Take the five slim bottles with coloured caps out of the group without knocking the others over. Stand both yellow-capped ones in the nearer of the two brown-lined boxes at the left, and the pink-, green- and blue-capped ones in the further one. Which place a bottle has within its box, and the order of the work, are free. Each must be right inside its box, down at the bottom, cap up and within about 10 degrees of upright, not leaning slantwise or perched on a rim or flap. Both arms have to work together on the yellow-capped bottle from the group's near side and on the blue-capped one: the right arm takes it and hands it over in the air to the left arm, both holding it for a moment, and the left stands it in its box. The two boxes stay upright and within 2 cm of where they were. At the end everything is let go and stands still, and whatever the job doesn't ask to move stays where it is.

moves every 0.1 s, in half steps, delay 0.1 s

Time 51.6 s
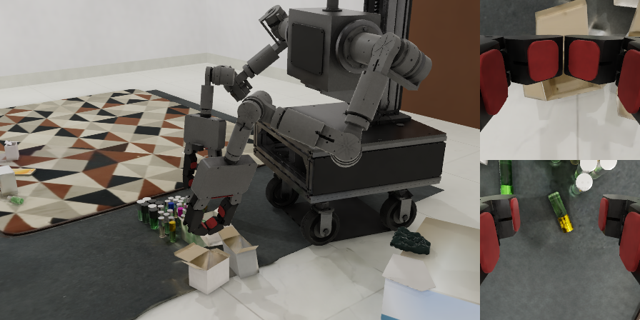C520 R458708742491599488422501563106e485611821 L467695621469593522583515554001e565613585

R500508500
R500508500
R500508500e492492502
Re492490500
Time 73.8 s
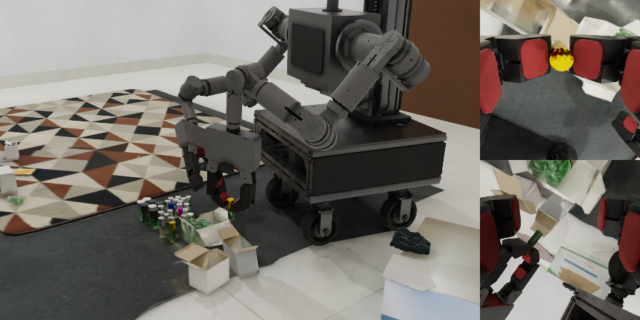C520 R469692702524560423563551559106e497622829 L488688652496599514415489552002e546606604

R497504505504492511500 L508510485497486497498
R499504504504492511500 L508510485497486497498
R499502504502494512500e506504498 L507510487497488497498
R499502504501494510500e506506498 L507508489497490497498
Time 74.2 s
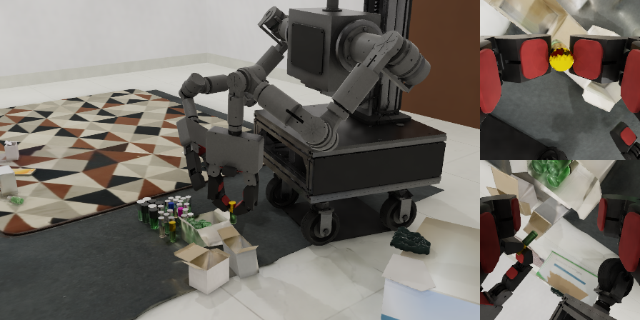C520 R468693703522563426555555563106e496621829 L490690650496599512410491543002e547607604

R499504504502494508500 L505506490497490497498
R501502502502494508500 L505506490497490499498
R499502503502496506500 L504506492499492498498
R499502503502496506500 L505506494499494498498
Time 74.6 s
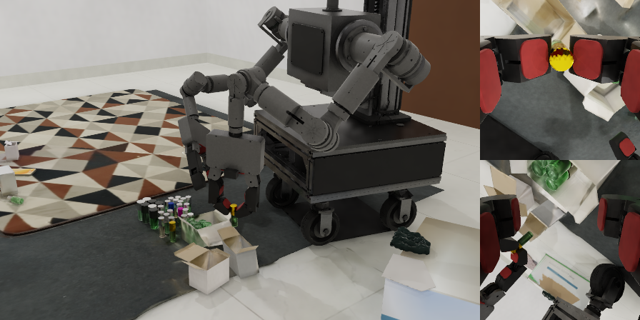C520 R468693704521566428549557566106e496621829 L491692648497599510407494537002e548608605

R499502503502496506500 L503504495497494499498
R501502502502496506500 L504504492497494499498
R499502503502498506500 L504504492499494498498
R499502503501498504500 L503504495499494498498
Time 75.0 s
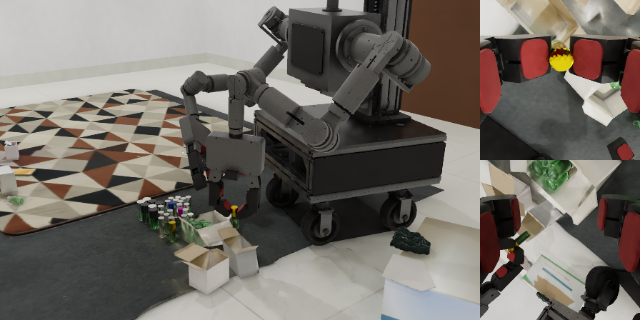C520 R468693704521567429545558568106e496621829 L491692646498600509406495533002e548608605

R499500503501496504500 L503502495498494501498
L503502495
R500500500501498504500 L503504497499496498498
R501502502 L503504495
